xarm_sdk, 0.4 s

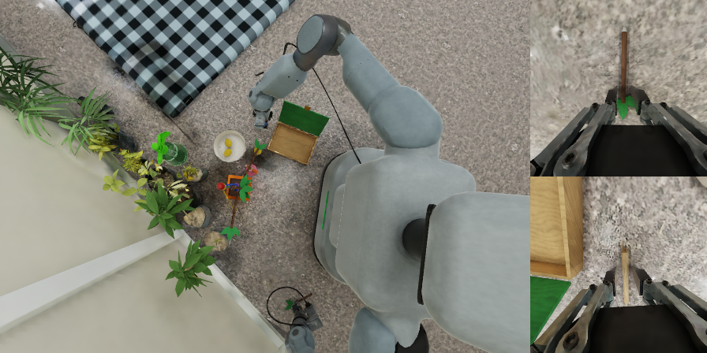R 361 -398 12, 0 0 -100, 100 -1 0, 28. L 59 476 12, -7 -4 -100, -62 79 1, 24. Camera 286 -44 1251, 2 -6 -100, -99 -15 -1
right.set_servo_cartesian([360.9, -397.9, 12.5, -179.9, 0.1, 89.5])
right.set_gripper_position(234)
left.set_servo_cartesian([58.8, 475.8, 12.4, 179.7, -4.6, -141.9])
left.set_gripper_position(197)

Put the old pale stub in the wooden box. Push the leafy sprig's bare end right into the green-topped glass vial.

right.set_servo_cartesian([361.5, -397.8, 11.9, -180.0, 0.1, 89.5])
right.set_gripper_position(0)
left.set_servo_cartesian([59.6, 475.8, 11.1, 179.8, -4.6, -141.9])
left.set_gripper_position(0)
